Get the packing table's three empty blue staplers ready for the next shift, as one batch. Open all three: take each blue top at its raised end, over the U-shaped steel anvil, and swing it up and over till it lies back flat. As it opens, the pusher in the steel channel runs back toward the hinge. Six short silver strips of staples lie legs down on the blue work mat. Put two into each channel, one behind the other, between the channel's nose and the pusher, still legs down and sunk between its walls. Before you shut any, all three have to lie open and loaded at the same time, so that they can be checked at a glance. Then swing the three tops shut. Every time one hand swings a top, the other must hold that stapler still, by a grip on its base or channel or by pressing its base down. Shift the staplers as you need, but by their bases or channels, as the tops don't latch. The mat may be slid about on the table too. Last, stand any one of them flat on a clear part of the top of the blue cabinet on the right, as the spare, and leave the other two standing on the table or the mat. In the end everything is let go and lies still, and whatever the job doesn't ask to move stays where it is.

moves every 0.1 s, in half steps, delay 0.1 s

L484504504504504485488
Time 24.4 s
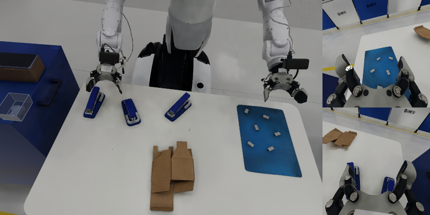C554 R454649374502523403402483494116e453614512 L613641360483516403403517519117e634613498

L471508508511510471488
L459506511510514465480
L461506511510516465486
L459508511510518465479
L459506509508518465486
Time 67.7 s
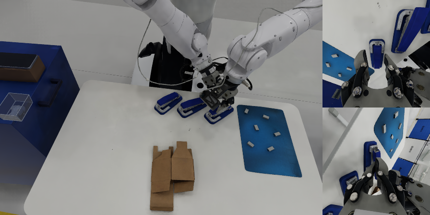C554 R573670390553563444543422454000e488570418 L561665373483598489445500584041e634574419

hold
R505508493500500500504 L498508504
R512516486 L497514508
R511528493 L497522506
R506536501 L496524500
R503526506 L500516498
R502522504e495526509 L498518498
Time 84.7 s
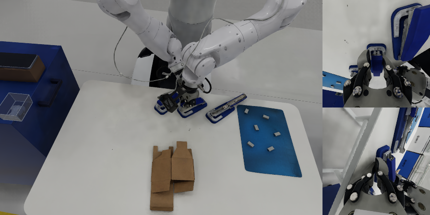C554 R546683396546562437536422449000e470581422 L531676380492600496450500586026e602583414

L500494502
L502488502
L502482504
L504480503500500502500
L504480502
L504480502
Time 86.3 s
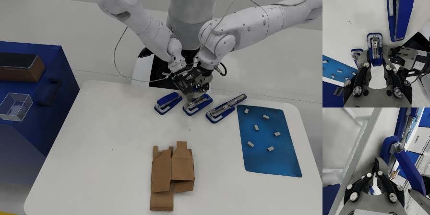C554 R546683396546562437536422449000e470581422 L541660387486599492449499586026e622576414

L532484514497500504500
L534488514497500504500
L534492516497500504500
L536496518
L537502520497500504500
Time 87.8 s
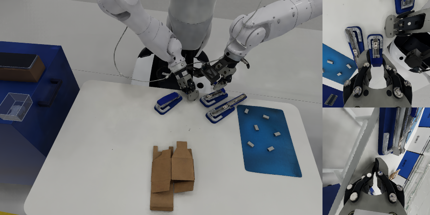C554 R546683396546562437536422449000e470581422 L563664399475596485450500586026e649574429

L526540515
L524542513500498502500
L522544512498498502500
L517530508
L513526505
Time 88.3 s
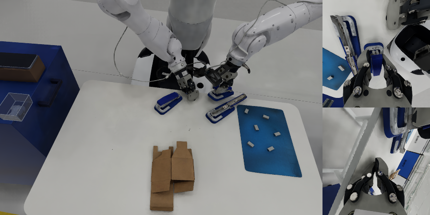C554 R546683396546562437536422449000e470581422 L567672402472595484449500586026e652577434

L510526499498500500500
L512530501
L512524503
L513522505502500498500
L508522503
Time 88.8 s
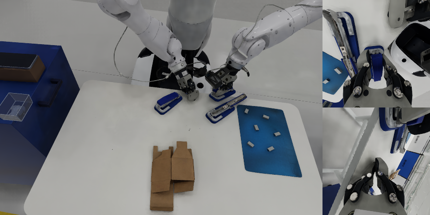C554 R546683396546562437536422449000e470581422 L568676402471594483449500586026e652579435

L508524503500500500500
L509526505
L511528511
L512526513
L512522517
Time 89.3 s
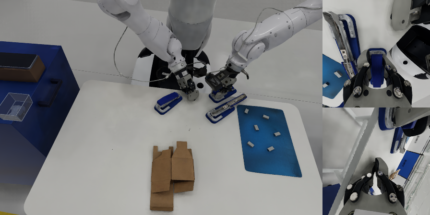C554 R546683396546562437536422449000e470581422 L567679400469593481449501586026e651580435

L512520517
L512520517
L512520517
L512520517
L512520517
L512520517
L512520517
L512520517
L512520517
L512520517
L512520517
L512520517
R495486507 L505504509
R491472511 L496488500
R479462523 L490488497
R470458532 L483488490
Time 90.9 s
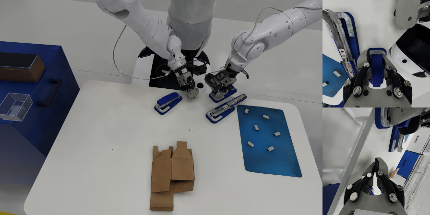C554 R544679398546562437536422449000e468579422 L567678401471594483449500586026e651580434

R457464541 L476492485
R453472544 L476494483
R464486533 L482496486
R471488528e473494507 L482496486
R471486526e471494508 L478498484
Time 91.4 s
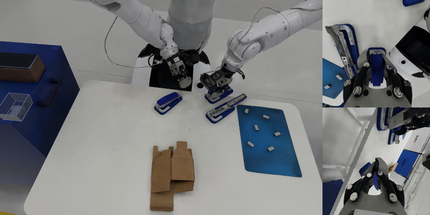C554 R536672407546562437536421450000e462573421 L562677399471594484450499586026e647581431

R474492521 L480496484
R482494514 L480496484
R485494512 L480496484
R485494512 L478496483
R493496507 L490498487
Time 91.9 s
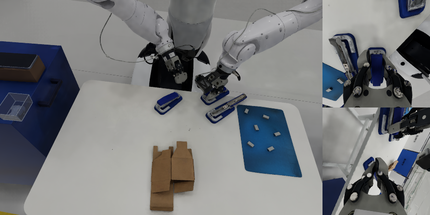C554 R531670410546562437536422449000e457572422 L557677397471594484450499586026e644582429

R496500502 L493496489
L491496489
L486494488
L489496489
L491494489e496508502
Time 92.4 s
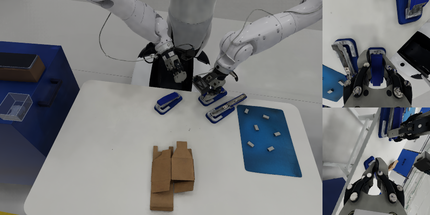C554 R531669411546562437536422449000e457571422 L554676396471594484450499586026e641583427

L493494489e496508502
L495496493
L498498496
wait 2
L498500496497500504500
L495500495493500509500
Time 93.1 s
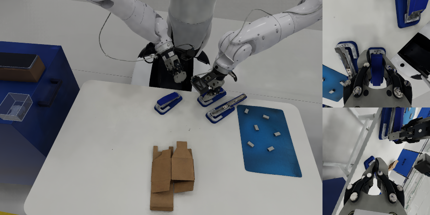C554 R530670411546562437536422449000e457571422 L553675394470594483450500586026e640584428

L498500496493498511500
L498500498495500511500
L498500498497500506500
L498500498497500504500
L498498498497500504538
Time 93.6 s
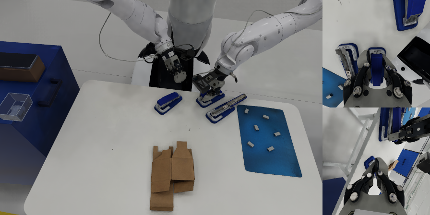C554 R530670411546562437536422449000e457571422 L552676394464591480450499586026e643584430

L500500498498500502538
L500500498500500500528
L500500500500500500509
hold
hold
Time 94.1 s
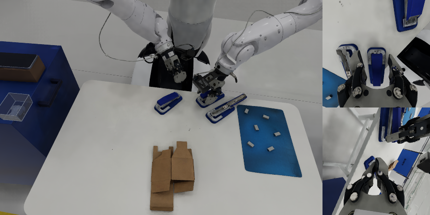C554 R530670411546562437536422449000e457571422 L552675394463590479450500586063e643584430

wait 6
L511500505505500491500
L519500510510500483500
L526500513513500476500
L530502517515500474500
L532508516513500474500
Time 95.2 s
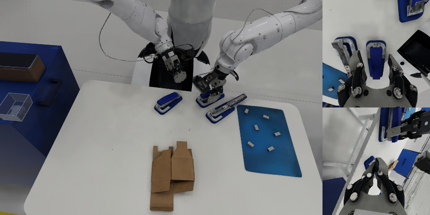C554 R530670411546562437536422449000e457571422 L557676397475596486449499586063e641583428

L525510511510500479500
L519510510508500485500
L515510506507500489500
L513512505507500489500
L511512505505500491500
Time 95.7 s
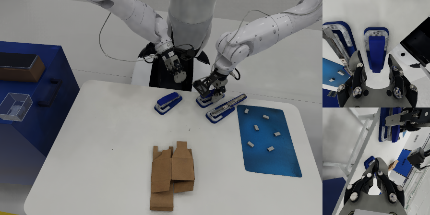C554 R530670411546562437536422449000e457571422 L562679400490599495449500586063e637583425

L508508503503500494500
L506510503
L502512502
L500510500
L500508502
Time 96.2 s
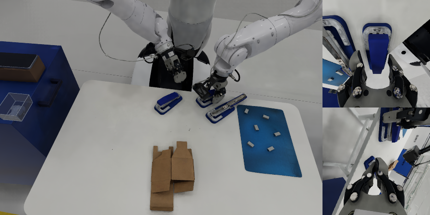C554 R530670411546562437536422449000e457571422 L564681400494600496449500586063e636584424

L498504500500500500477
L498502502500500500477
L498502500500500500485
L500502500500500500490
L500502500500500500490
